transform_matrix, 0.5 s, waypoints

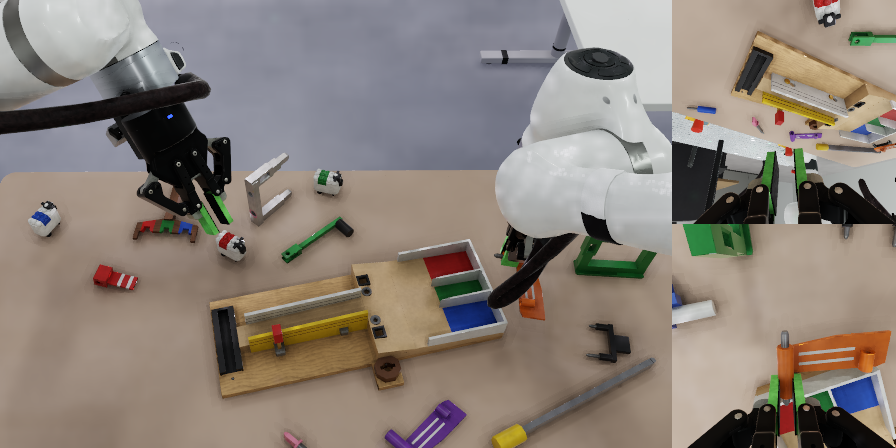R 529 -212 74, 1 5 -100, -99 17 0, 14. L 506 193 189, -41 -40 -82, 73 -68 -3, 19. Camera -13 47 836, 62 -1 -79, -2 -100 0
right matrix: -0.169 -0.986 0.011 0.529 -0.984 0.169 0.051 -0.212 -0.052 -0.002 -0.999 0.074; gripper: 0.014
left matrix: 0.545 0.734 -0.406 0.506 0.616 -0.678 -0.400 0.193 -0.569 -0.032 -0.822 0.189; gripper: 0.019

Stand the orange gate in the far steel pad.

right matrix: -0.127 -0.984 0.123 0.509 -0.917 0.164 0.365 -0.113 -0.379 -0.066 -0.923 0.150; gripper: 0.000
left matrix: -0.156 0.953 -0.262 0.472 0.744 -0.061 -0.666 0.151 -0.650 -0.298 -0.699 0.205
